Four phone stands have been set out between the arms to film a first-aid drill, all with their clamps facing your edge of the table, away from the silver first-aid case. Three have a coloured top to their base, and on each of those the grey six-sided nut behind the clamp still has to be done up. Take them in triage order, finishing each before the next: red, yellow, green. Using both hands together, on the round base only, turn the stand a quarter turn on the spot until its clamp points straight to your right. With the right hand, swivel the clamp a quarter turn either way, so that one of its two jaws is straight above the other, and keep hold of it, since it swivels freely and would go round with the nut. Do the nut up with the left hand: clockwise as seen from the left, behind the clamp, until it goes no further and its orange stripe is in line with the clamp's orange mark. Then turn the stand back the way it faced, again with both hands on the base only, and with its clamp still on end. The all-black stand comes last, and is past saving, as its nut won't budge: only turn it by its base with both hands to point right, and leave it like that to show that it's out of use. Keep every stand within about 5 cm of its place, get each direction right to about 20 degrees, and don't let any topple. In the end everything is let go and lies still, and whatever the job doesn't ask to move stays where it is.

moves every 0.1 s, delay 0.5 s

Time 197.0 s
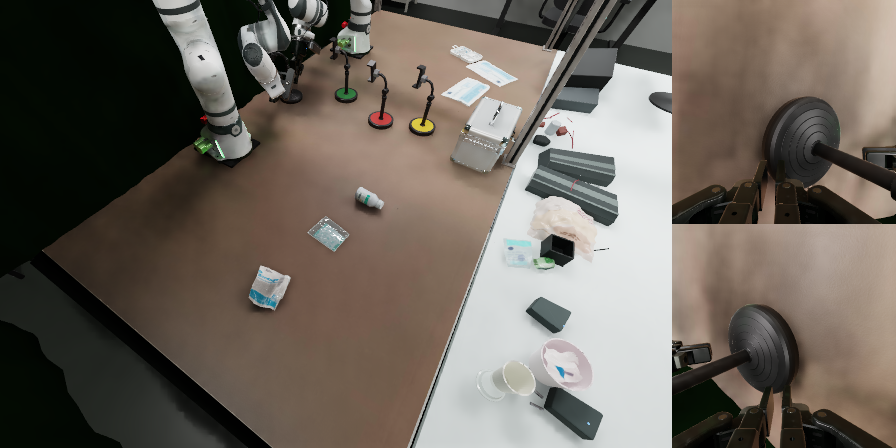C555 R435678557507578562474562426012e402522489 L449679587482582445476442422011e529539647

R503500501
R507507504500499499500 L509503493
R511514507500498499500 L519506488
R511519508 L517512486
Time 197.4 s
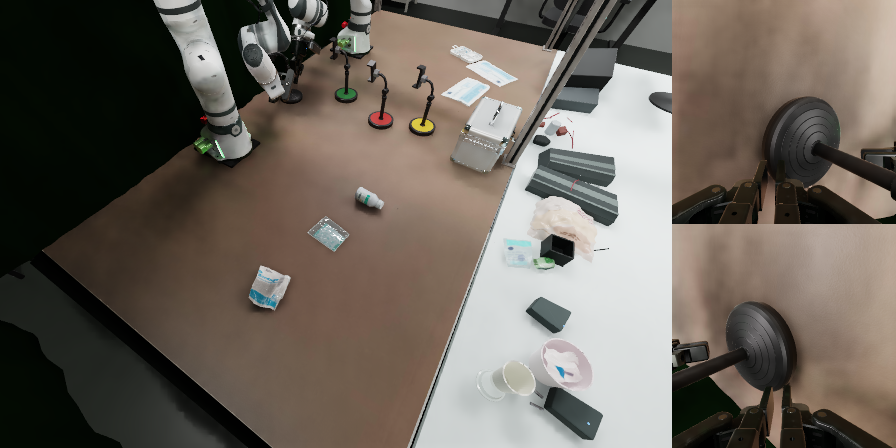C555 R434678557506578562473561426012e403522490 L449679587482582445476442422011e529539647

R510523508 L511518486
R507522506 L502519491
R505519506 L494520494501502503500
R504513504 L492516495501502503500
R503507503 L493512495e498511488
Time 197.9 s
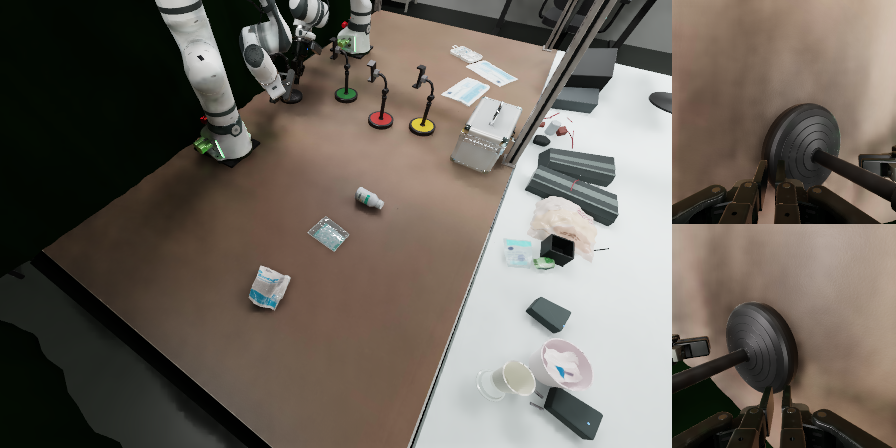C555 R435679558506578563475562426012e406523491 L451680585484582444476442422011e530539646

R503504502 L494508496e497508492
R503501502 L494506497
R504501501 L492504499
R504500500 L492504499
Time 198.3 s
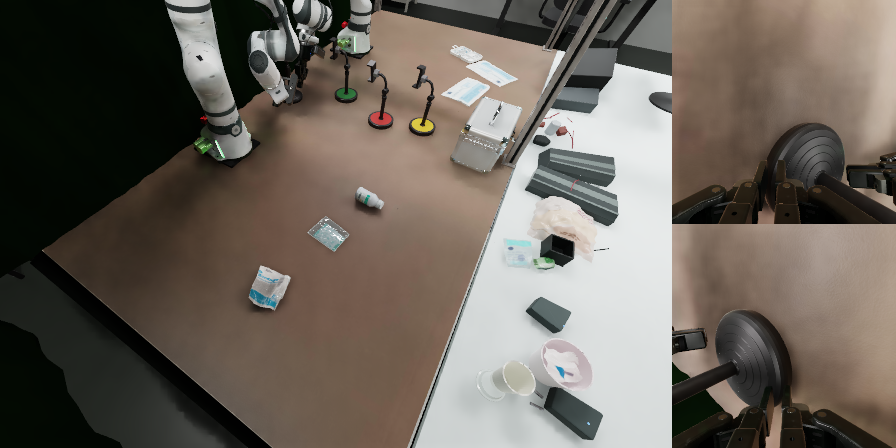C555 R437685559505578563475562426012e417526493 L454683583484582445476443422011e531541644

R503501500 L493504499
L495504500
L497502500
hold
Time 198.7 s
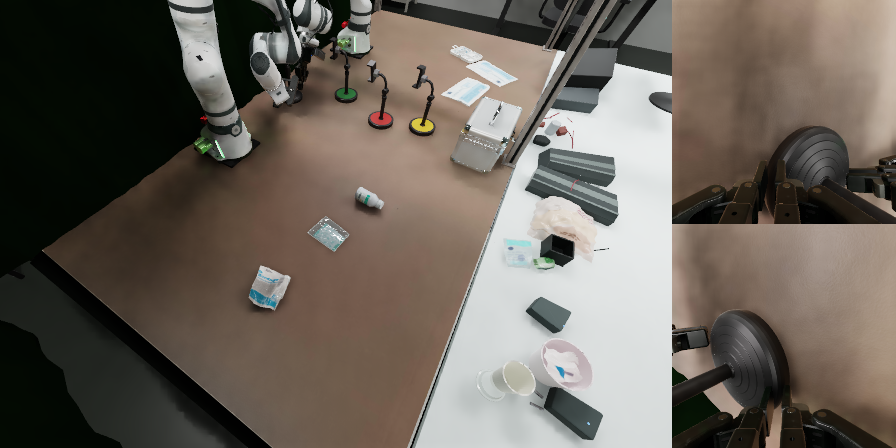C555 R437686560504578563474562426012e420527494 L455685582484582445475443422011e531542643

hold
hold
hold
hold
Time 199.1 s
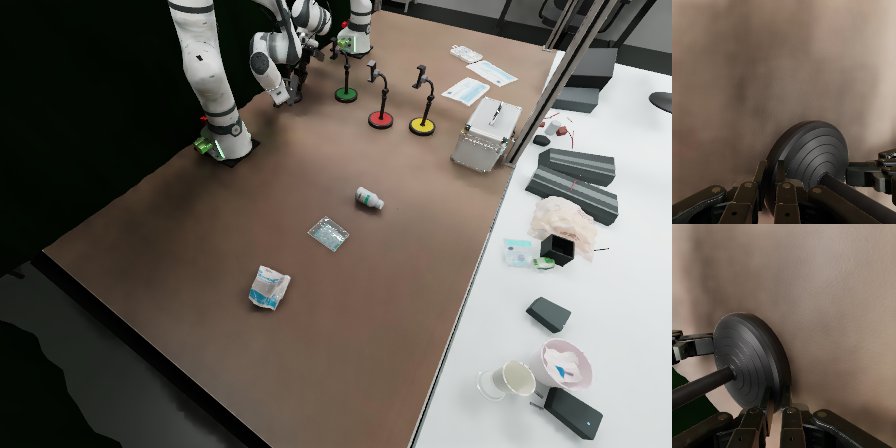C555 R437686560505578563475562426012e420527494 L453686582482581445476442422011e530543642

hold
hold
hold
hold
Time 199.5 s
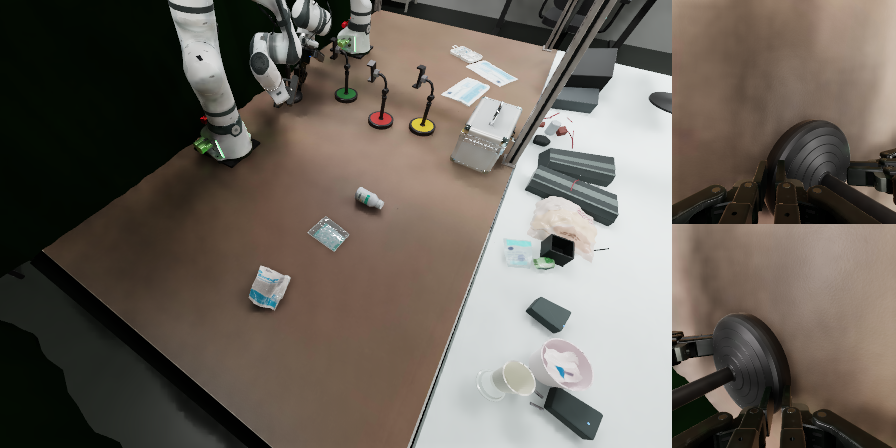C555 R438686560505578563475562426012e420527494 L453686582482582445476442422011e530543641

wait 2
R503501506 L496501494
R504502507 L496503492
R505503509 L494503489
R506503511 L494504487
R507503509500499499500 L492504488499499500500
R508503507500498499500 L490504490499497500500e491506494
R512503505501496498500 L487504492499496501500e489506494
R515503502501495498500 L484504495500494502500
R519503501501494497500 L481504497500492502500
R520503499501493497500 L481503499500491502500
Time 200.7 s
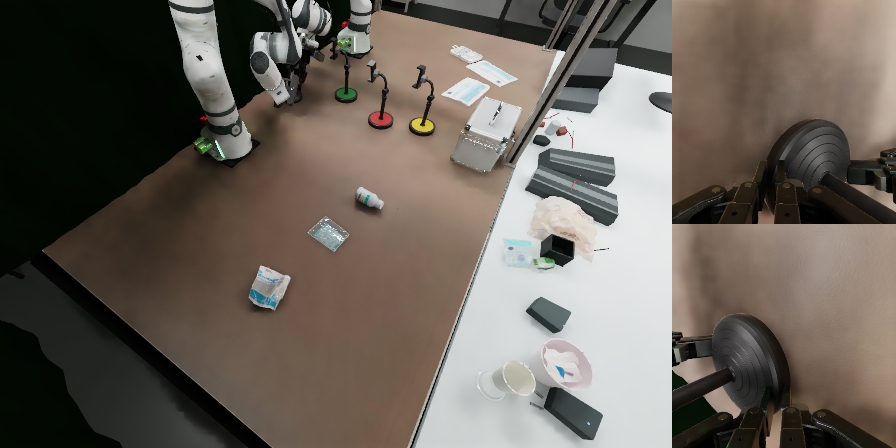C555 R438686560505578562475561425011e420527494 L453686582481582446476443422011e530543641

R524503500501490496500e515505498 L479504497500488503500e487508493
R527503500501490495500 L476503496500487503500
R524503501501490496500e517505498 L482504495499491501500
R526503502502490496500 L488504492499491501500
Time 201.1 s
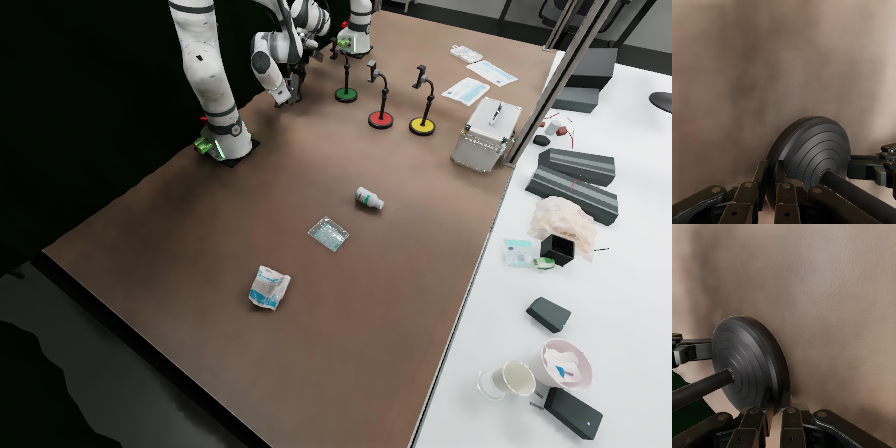C555 R438686559505579562479561424012e421527494 L451686583481582446478443421011e529543642

R519503505502493497500 L494504489500491500500
R511502505501493498500 L497504490500491500500
R508502505501493499500e511504500 L497504490500490500500
R509502506501492498500 L496503490499490500500
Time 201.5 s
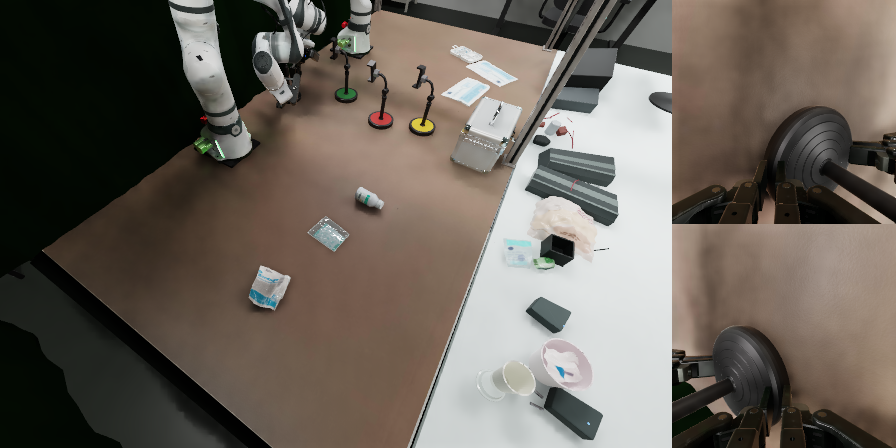C555 R441686559504579561484561422012e421527494 L446686584481582446486443419011e527544641

R508502507501494499500 L497503490499491499500
R505502506501495499500 L499504490499492499500
R501502505501496500500 L502504491499493498500
R498502504501496501500 L505504490499494498500
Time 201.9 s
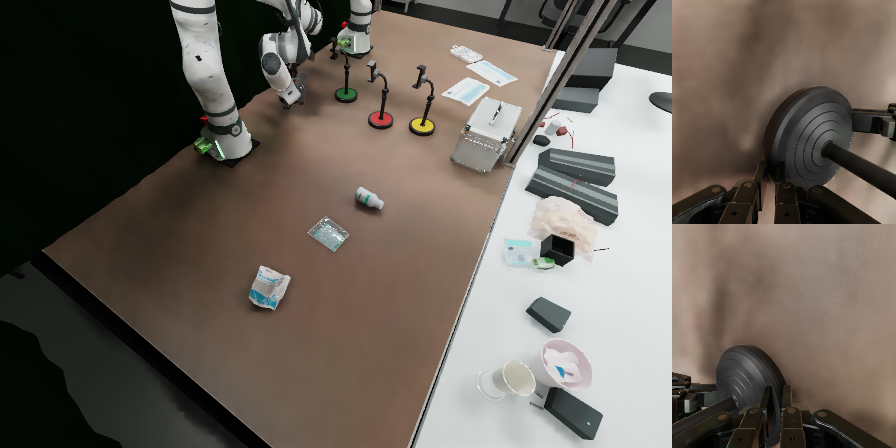C555 R447686558504579562491562422012e424528493 L442686584482582446491444418011e525545640

R497502504501497501500 L507504490499495497500
R496502504501497502500 L508504489498495497500
R495502504501498502500 L508504490498496497500
R495502504501498502500 L509504490498496497500
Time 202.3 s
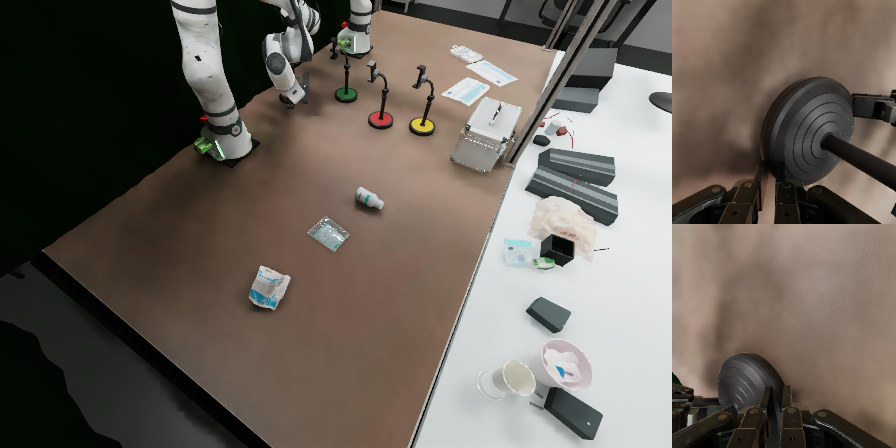C555 R450686558503579562496562422012e426528493 L439686583482582445497444417011e524546640

R495502504 L509504490498496497500
R495502504 L509504490498496497500
R495502504 L509504490498496497500
R495502504 L509504490498496497500
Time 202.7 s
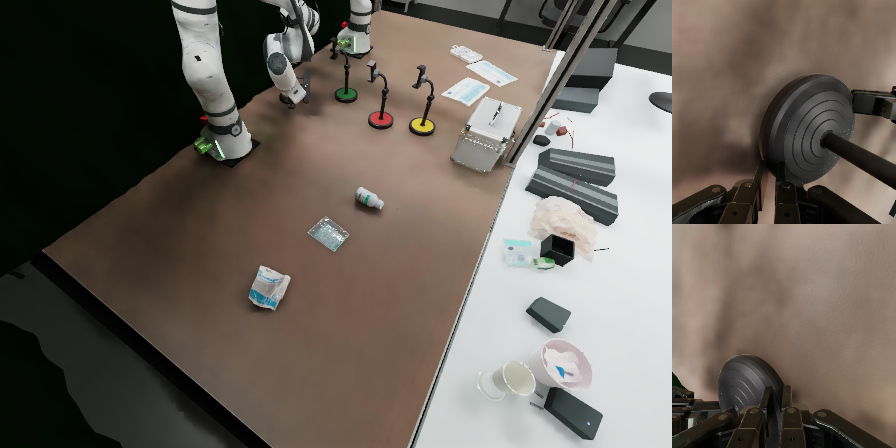C555 R451686558503579562497562421012e426528493 L439686583482582445498444417011e524546639

R495502504501498502500 L509504490498496497500
R495502504501498502500 L509504490498496496500
R492502504 L512504490498496496500
R489502504 L515504490498496496500
R489502504 L515504489498496496500
R486502504 L518504489498496496500
R483502504 L521504489498496496500
R482502504 L522504488498496496500
R480502504501498502500 L524504488498496496500
R478502503501498502500 L526504488498496496500
R478502503501498502500 L526504488498496496500
R478502502501497502500 L526504488498496496500
R478502502501497503500 L526504488498496496500
R478502501501497503500 L526504488498496496500
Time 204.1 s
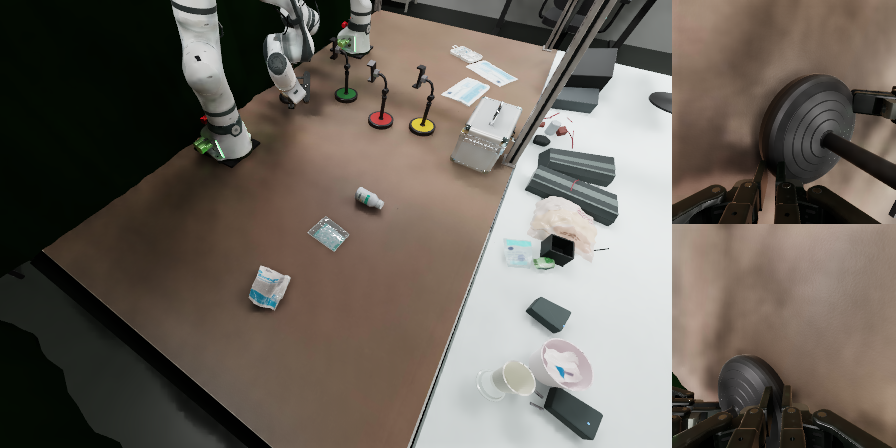C555 R451686558503579562497562421012e426528493 L439686583482582445498444417011e524546639

R478502501501497503500 L526504488498496496500
R478502501501497503500 L526504488498496496500
R478502501501497503500 L526504488498496496500
R478502501501497503500 L526504488498496496500
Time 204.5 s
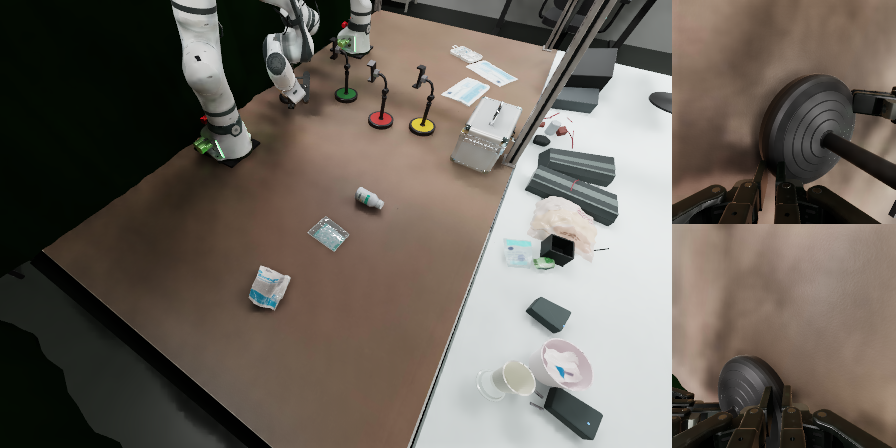C555 R451686558504579562497562422012e426528493 L439686583482582445498444417011e524546639

R478502501501497503500 L526504488498496496500
R478502501501497503500 L526504488498496496500
R478502501501497503500 L526504488498496496500
R478502501501497503500 L526504488498496496500
R476501501501497503500 L528504488498496496500
R474500501501497503500 L531504488498496496500
R471500500501497503500 L533504488498496496500
R469499500501497503500 L535504488498496496500
R468499500501496503500 L536504488498496496500
R467500501501496502500 L536504488498496496500
R468500502501496502500 L534504489498496495500
R469500503501496502500 L533504489498496495500
R469500504502495503500 L532504489498496495500
R469500504502495503500 L531504489498496495500
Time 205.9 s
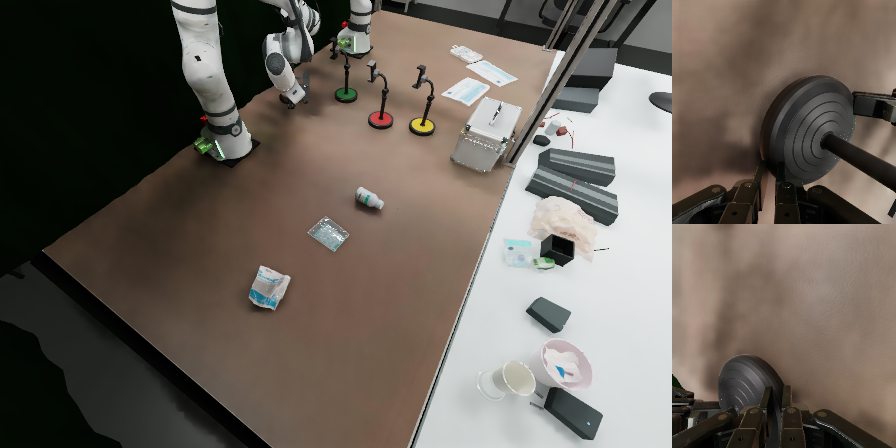C555 R450686558504579562496562422012e426528493 L439686583481582445499444417011e524546639

R470500504502495503500 L531504489498496495500
R470500504502495503500 L531504489498496495500
R470500504502495503500 L531504489498496495500
R470500504502495503500 L531504489498496495500
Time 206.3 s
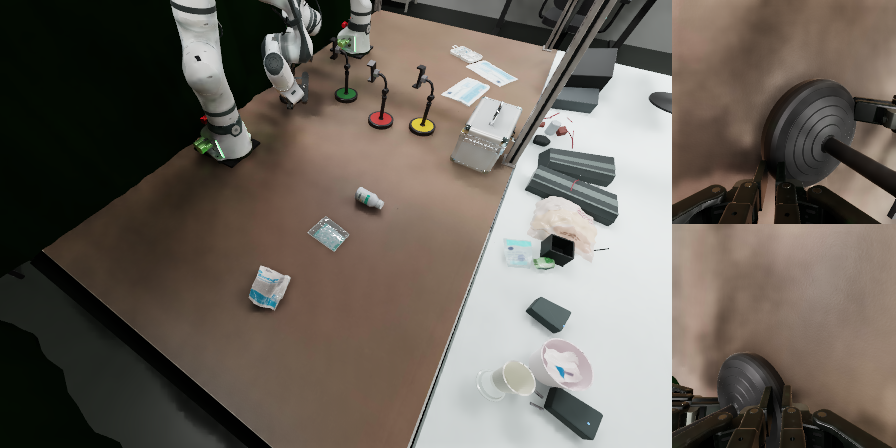C555 R450686558505579562496562421012e425528493 L440686583481582446499445417011e525546639

R470500504502495503500 L531504489498496495500
R470500504502495503500 L531504489498496495500
R470500504502495503500 L531504489498496495500
R470500504502495503500 L531504489498496495500
R474500497502495503500 L528503493498496495500
R479500490502495503500 L524502497498496495500
R482497487502495503500 L522499500498496495500
R485494484501495503500 L520496503498496495500
R486488478501497503500 L519490510498496495500
R488483472500498503500 L518484518498496495500
R494481474500498503500 L521479520498494497500
R499481479500497504500 L525476520498491498500
R505481478499495506500 L533471521498489498500
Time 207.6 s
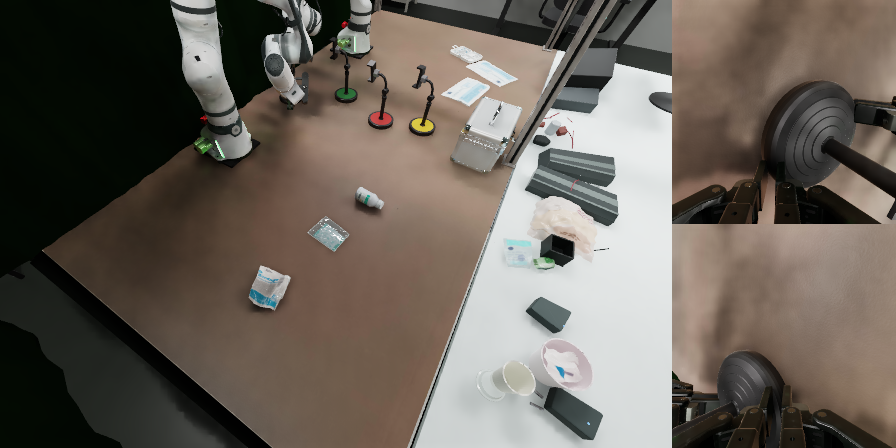C555 R449686557504578562498562422012e425528492 L441686583481582446499444417011e525546639

R508481474497494508500 L540468523498489498500
R501476469500498504500 L542470521498495496500
R491471467503503499500 L542472519498501495500
R481472470505504497500 L538479515498503494500
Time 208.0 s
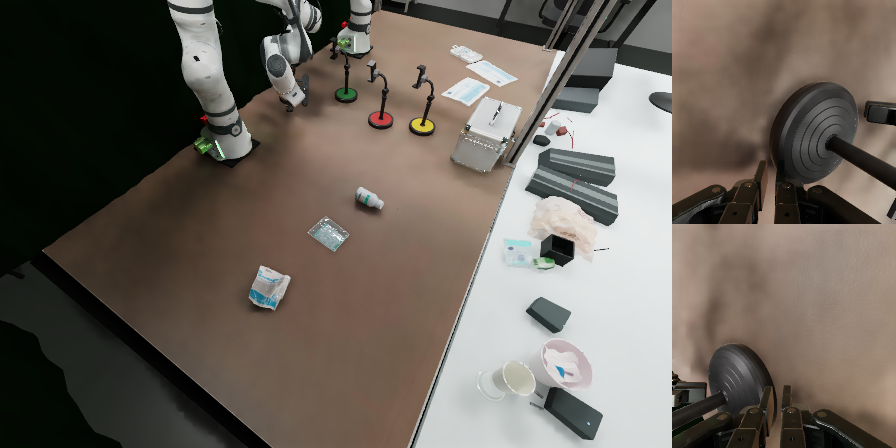C555 R449686551500579561498561421012e422526490 L441683586482582446500445417011e525543642

R477473473505504496500 L533484511499504494500
R481477481504503496500 L525490509499503495500
R485482488503502497500 L518494508499503495500
R488487493503501498500 L515497507499502495500
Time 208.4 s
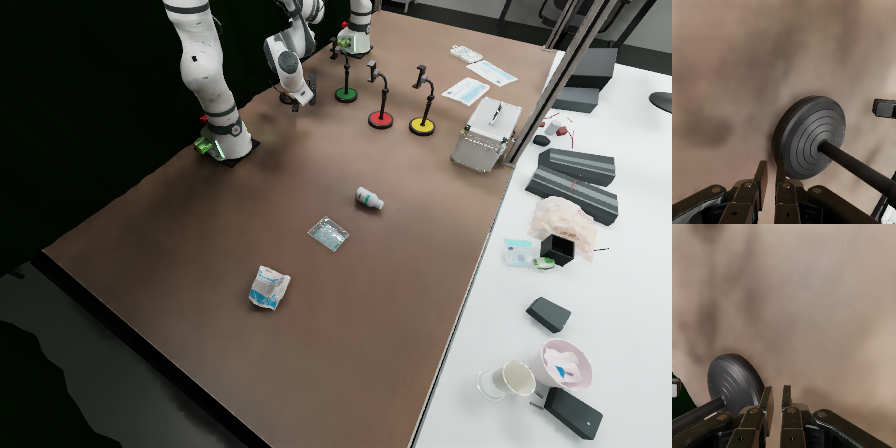C555 R454682545494581559499559419012e417524487 L447676590484581444505444417011e526536650

R488490497 L512499506499502496500
R488493499 L512499506499501496500
R488494499 L511499505499501496500
R490494499 L510499504499501497500
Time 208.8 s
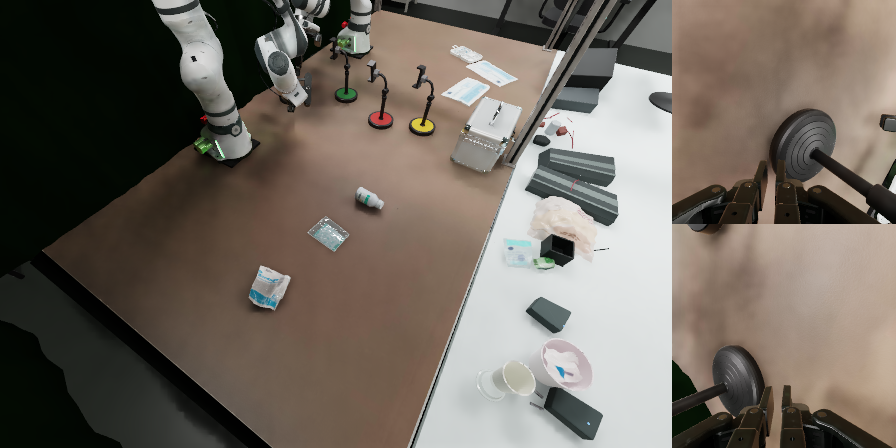C555 R452678538500579561498561421012e406522485 L453672592484581444503444417011e527531658

R494494499 L508498502
R497495500 L505498501
R499497501 L502499500
R500499502
